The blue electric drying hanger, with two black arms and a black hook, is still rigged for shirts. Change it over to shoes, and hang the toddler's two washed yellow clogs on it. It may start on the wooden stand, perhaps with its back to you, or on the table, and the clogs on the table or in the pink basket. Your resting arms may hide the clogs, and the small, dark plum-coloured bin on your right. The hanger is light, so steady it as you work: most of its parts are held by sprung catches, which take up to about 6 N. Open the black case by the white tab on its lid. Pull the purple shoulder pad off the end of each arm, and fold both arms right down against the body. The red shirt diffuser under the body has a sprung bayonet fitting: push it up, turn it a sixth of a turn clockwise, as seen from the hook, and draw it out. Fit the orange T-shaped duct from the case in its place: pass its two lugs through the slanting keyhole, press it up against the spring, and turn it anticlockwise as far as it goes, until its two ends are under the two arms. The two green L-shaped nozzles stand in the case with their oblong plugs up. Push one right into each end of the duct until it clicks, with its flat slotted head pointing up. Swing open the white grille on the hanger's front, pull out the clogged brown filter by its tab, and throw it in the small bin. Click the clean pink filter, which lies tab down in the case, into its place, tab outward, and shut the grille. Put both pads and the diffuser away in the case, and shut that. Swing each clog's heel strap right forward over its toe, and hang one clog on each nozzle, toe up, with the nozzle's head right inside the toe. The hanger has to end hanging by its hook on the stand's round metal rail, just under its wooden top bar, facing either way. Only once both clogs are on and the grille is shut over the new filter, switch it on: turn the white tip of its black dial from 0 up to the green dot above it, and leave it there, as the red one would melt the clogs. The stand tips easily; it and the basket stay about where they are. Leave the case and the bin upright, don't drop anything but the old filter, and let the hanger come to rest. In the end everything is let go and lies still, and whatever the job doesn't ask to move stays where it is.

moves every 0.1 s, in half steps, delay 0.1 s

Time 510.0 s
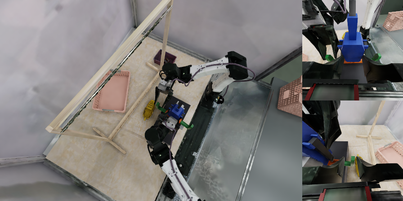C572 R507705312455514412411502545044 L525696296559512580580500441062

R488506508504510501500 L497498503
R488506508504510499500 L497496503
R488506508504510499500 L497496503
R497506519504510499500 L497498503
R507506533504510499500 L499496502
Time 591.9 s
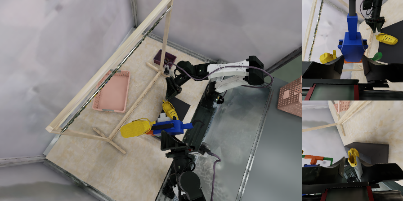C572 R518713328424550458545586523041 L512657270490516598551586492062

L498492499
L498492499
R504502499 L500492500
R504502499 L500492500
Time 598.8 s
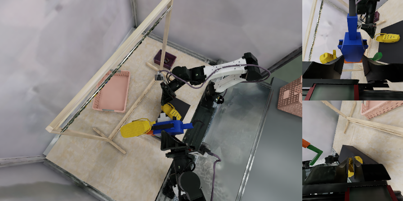C572 R510705315422542453491567574014 L512657270490515598551586492062

R516464481566476546490 L498494499
R514464482565476549490 L500494500
R516474483565478549490 L500494500
R521484484565480549490 L500494500
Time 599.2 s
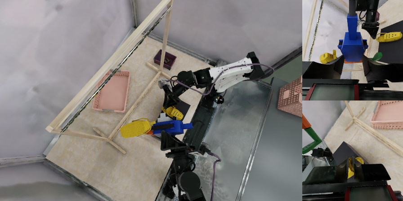C572 R513701309423539451468543584014 L512657270490515598551586492062

R523488485566482551490 L500494500
R525494487568482550490 L500494500
R527506493567484548490 L500492500
R523510494567486548490 L498494499
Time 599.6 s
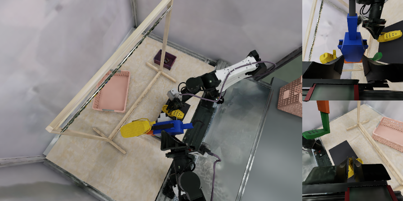C572 R518698302422535448447508585014 L512657270490515598551586492062

R524514496568488550490 L498494499
R524518498566488552490 L498494501
R523524500566490552490 L500494500
R522528504566492551490 L500494500
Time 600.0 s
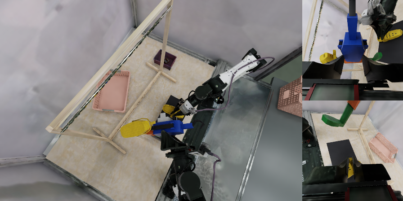C572 R525699295422532446438471573014 L512657270490515598551586492062

R519534509569494548490 L500494500
R518538512569494548490 L500492500
R517544518571494547490 L499492498
R518548520571494547490 L498494499
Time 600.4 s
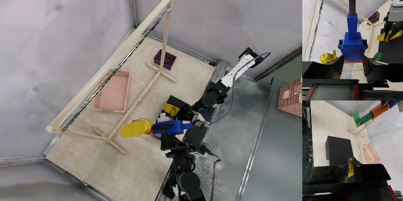C572 R530703291422530444440438551013 L512657270490515598551586492062

R516554522572494545490 L498494501
R517558524572494545490 L500492500
R514560527572494545490 L500494500
R512562530570494545490 L500494500
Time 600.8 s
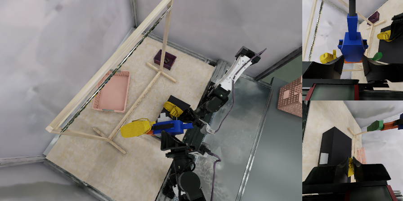C572 R535710289422531445454413516014 L512657270490515598551586492062

R508554531562496539490 L498494501
R505548532553498533490 L500494500
R499538534537504521490 L498494499
R496532532524508512490 L500494500
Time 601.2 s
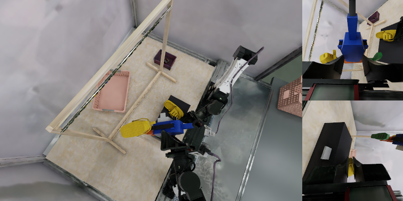C572 R537715289422529445471405491014 L512657270490515598551586492062

R496530532516510504490 L500492500
R498528530509512502490 L500494500
R497522528506512500490 L498494499
R499518525504510499490 L498494499
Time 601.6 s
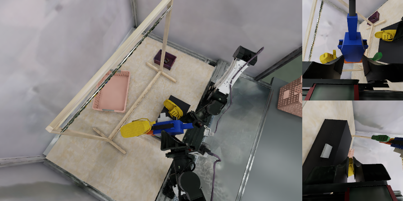C572 R537715290421530446473405487014 L512657270490515598551586492062

R497518526502512499490 L500494500
R499518525502510499490 L500494500
R498518523504510499490 L500494500
R498518523504510499490 L498494501
R498518523502510499490 L500494500
R498518523502510499490 L500494500
R498518523502510499490 L500494500
R500518523502510499490 L498494499
R500518523504510499490 L498494499
R499518521504510499490 L500494500
R499518521504508499490 L500494500
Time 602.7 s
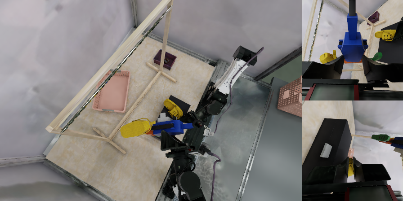C572 R537715290420530447473405487014 L512657270490515598551586492062

R499518521502508499490 L500494500
R499518521502508499490 L498494499
R501518518502508499490 L500494500
R501518518504508499490 L500494500
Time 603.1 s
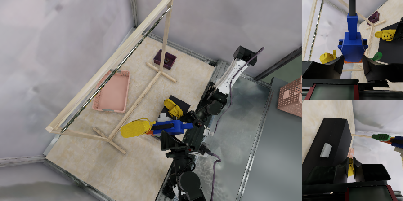C572 R536715290420530447473405487014 L512657270490515598551586492062

R501518518504508499490 L500494500
R499518519503508497490 L498494501
R499518519503508497490 L498494499
R499518519503508497490 L500494500
R501518518503506497490 L500494500
R500518516503506497490 L500494500
R500518516503506497490 L500494500
R502518516503506497490 L500494500
R500506516499508498490 L502492501505502503490
R497494519497510497490 L505492503505502505490
R496470518490510492490 L519486509511508509490
